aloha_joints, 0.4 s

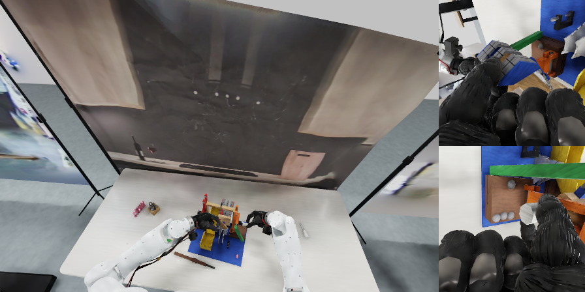R joints -74 -62 83 -93 -31 20 67, 451 -181 153, -23 88 -42, -68 16 72, 15, tips 0 -126 181, -7 -160 180, -4 -125 121, 9 -127 111, 20 -126 101. L joints 60 -46 -37 -107 -17 16 -14, 398 -27 219, -29 -95 -7, 82 -21 -53, 0, tips 12 134 178, 3 154 177, 1 125 124, 13 124 111, 23 124 101. Camera -57 -39 1274, 71 3 -71, 5 -100 1
[1.041, -0.798, -0.641, -1.859, -0.304, 0.276, -0.251, 0.00, 0.012, 0.134, 0.178, 0.003, 0.154, 0.177, 0.001, 0.125, 0.124, 0.013, 0.124, 0.111, 0.023, 0.124, 0.101, -1.284, -1.077, 1.445, -1.629, -0.535, 0.345, 1.170, 0.16, 0.000, -0.126, 0.181, -0.007, -0.160, 0.180, -0.004, -0.125, 0.121, 0.009, -0.127, 0.111, 0.020, -0.126, 0.101]

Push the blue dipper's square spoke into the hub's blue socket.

[1.023, -0.826, -0.634, -1.809, -0.297, 0.260, -0.262, 0.00, 0.012, 0.134, 0.178, 0.003, 0.155, 0.177, 0.001, 0.125, 0.124, 0.013, 0.124, 0.111, 0.023, 0.124, 0.101, -1.284, -1.077, 1.445, -1.629, -0.535, 0.345, 1.170, 0.00, -0.001, -0.126, 0.181, -0.007, -0.161, 0.180, -0.004, -0.125, 0.121, 0.009, -0.127, 0.110, 0.020, -0.126, 0.100]
